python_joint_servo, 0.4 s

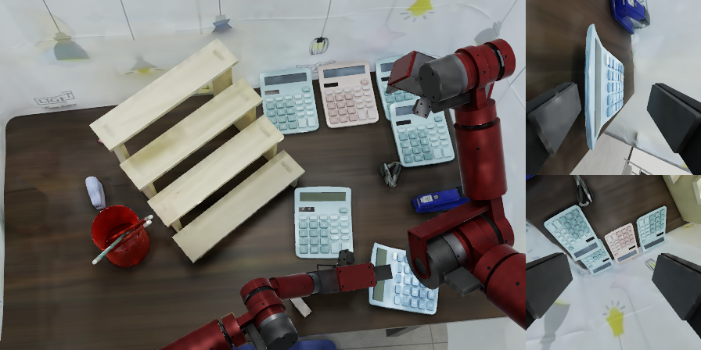R joints -40 113 -98 79 -8 -110 37, 571 -284 263, 33 15 -93, 29 92 25, 78. L joints -82 -125 154 -65 1 35 -55, 272 -203 66, 16 -86 -49, -10 -51 85, 64. Camera 60 31 1222, 35 -2 -93, -6 -100 0
right.servo_j([-0.702, 1.975, -1.714, 1.374, -0.131, -1.921, 0.644])
right.gripper.move(0.078)
left.servo_j([-1.428, -2.175, 2.684, -1.130, 0.019, 0.614, -0.951])
left.gripper.move(0.064)

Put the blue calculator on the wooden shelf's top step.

right.gripper.move(0.077)
left.servo_j([-1.459, -2.185, 2.675, -1.020, 0.000, 0.528, -0.952])
left.gripper.move(0.063)
